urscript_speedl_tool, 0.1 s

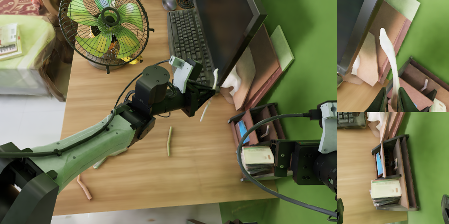R 270 377 113, 10 77 63, 99 -13 0, 98. L 124 470 288, 91 21 36, 42 -49 -77, 13. Camera 675, 3 90 43, 100 -3 0

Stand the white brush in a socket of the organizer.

speedl(in_tool([0.000, 0.000, 0.000, 0.00, 0.00, 0.00]), a=5) # right
rq_move(0) # right
speedl(in_tool([0.034, 0.086, 0.112, -0.50, 0.28, 0.35]), a=5) # left
rq_move(255) # left
